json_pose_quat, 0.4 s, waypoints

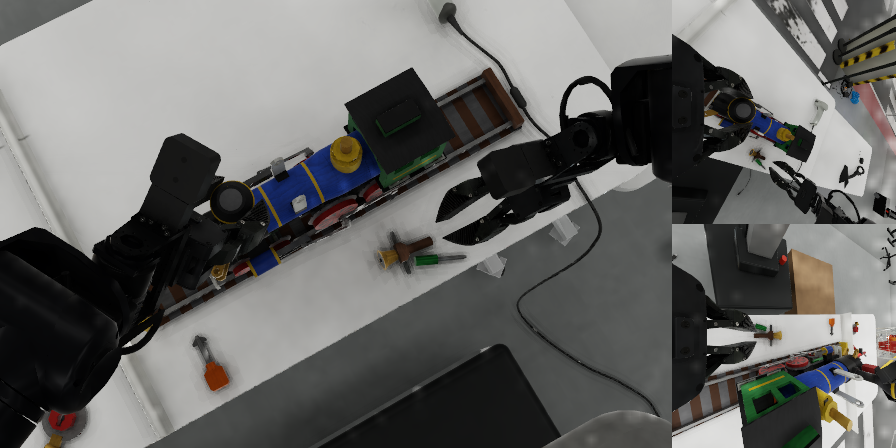R 329 -208 61, 10 57 -82, 99 -16 1, 20. L 462 16 202, 28 -51 -81, -88 -48 0, 49. Camera 216 34 1101, 18 -11 -98, -52 -86 0
{"right": {"position": [0.329, -0.208, 0.061], "rotation": [0.192, -0.724, -0.621, -0.233], "gripper": 0.020}, "left": {"position": [0.462, 0.016, 0.202], "rotation": [0.156, 0.819, -0.486, 0.262], "gripper": 0.049}}

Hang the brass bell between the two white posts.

{"right": {"position": [0.332, -0.175, 0.019], "rotation": [0.201, -0.721, -0.619, -0.236]}, "left": {"position": [0.462, 0.015, 0.202], "gripper": 0.006}}
